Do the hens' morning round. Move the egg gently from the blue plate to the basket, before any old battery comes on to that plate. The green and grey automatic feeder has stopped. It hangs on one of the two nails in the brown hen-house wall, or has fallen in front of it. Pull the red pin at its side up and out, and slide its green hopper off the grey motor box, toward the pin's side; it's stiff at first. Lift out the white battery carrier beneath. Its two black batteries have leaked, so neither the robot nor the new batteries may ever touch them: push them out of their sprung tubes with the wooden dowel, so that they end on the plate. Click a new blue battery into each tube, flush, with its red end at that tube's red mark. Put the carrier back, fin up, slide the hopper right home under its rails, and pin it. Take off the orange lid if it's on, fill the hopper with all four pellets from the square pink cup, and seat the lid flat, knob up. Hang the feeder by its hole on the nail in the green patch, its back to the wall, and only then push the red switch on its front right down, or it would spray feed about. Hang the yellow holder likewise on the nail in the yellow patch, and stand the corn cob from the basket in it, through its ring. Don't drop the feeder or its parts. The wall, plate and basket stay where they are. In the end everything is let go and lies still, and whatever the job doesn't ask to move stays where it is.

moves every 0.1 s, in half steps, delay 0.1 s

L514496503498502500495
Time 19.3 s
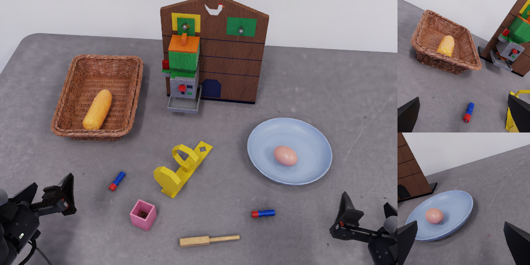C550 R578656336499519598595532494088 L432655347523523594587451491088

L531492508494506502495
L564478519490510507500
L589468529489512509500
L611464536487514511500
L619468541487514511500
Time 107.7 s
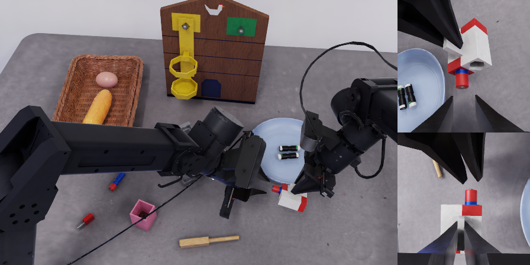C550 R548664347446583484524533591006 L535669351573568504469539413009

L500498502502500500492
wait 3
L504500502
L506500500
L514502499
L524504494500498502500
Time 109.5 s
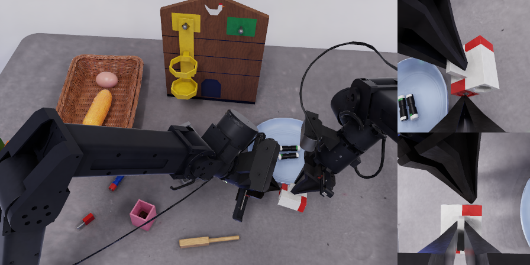C550 R548664347446583484524533591006 L541669350573568506469540414000

L502504498
hold
hold
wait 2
L492498503500500500536
L484498503500500500536
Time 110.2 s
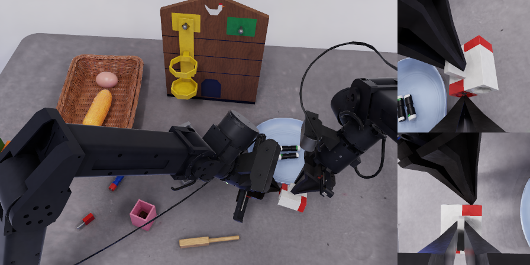C550 R548664347446583484524533591006 L541670349573568506469540413010

R500500502496506498496 L461492509500498500526
R496500504494514498496 L441484513498496500507
R490500507490530495496 L409466513490474501500
R487502511485544493496 L384454507482452501500
R483502511479558494496 L370458508478438500500
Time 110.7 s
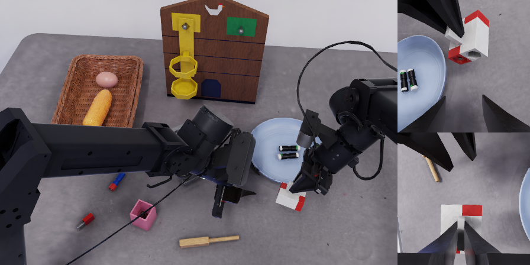C550 R546663348446584488539537584006 L524665351570570513483534408035

R483504513475566492496 L364470510476432500500
R481504515475570494496 L360490511474428500500
R483504517476572496496 L358500509476428498500
R485506519476572498496 L358510509477428494500
R486506521476572500496 L360518509479428494500
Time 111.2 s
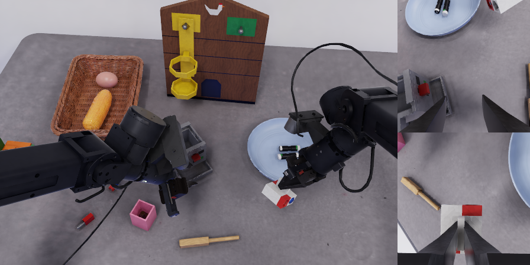C550 R541664349445584500577550540006 L488662353556573538541515410035

R486506521476570502496 L362528509481428491500
R488504521476570504496 L364536506481430491500
R488504521476570506496 L374544506485436491500
R486504521477570508496 L386548505489440491500
R488504523479566510496 L410544507493452492500
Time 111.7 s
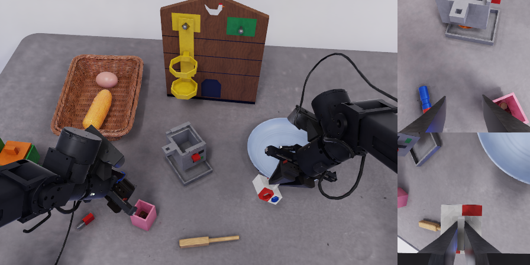C550 R536665351444582512581557485006 L458673354537577552581501442035

R490502523481562510496 L429534510497462492500
R492502521485552507496 L453518510502476494500
R493502519488544507496 L470510506502484496500
R499502516492530505496 L488500505502494498500
R503502514496522502496 L496496504
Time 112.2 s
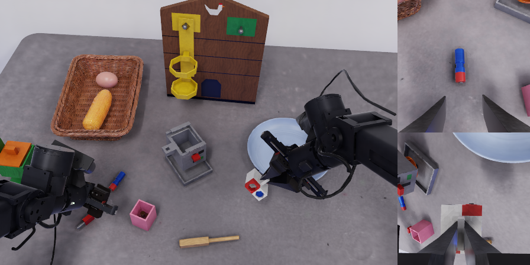C550 R534665353443580520567559455006 L449677355530577556590497456035

R505502512500512498496 L500496502
R505502510502506496496 L500494504
R507502510504504496496 L498494504
R507502510504502496496 L498494504
R507502510506502496496 L500494502
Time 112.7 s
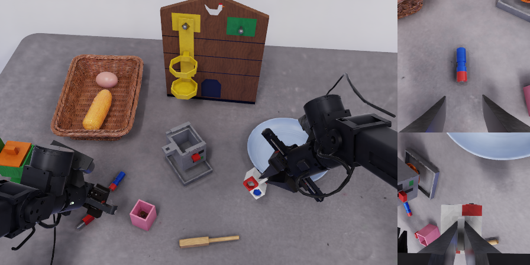C550 R533665353443580521564559451006 L449677355530577556590497456035

R505502508
R504502506
R502502500
hold
hold
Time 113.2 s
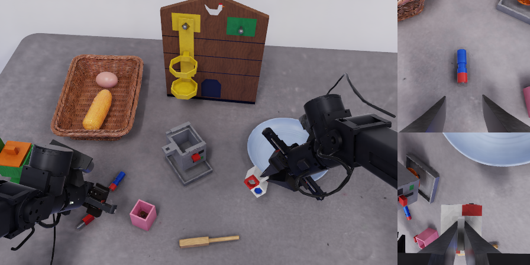C550 R534665354445580523565559451006 L449677355530577557590497456035

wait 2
L505516512
L510530523
L515544535
L519548539
L514536531
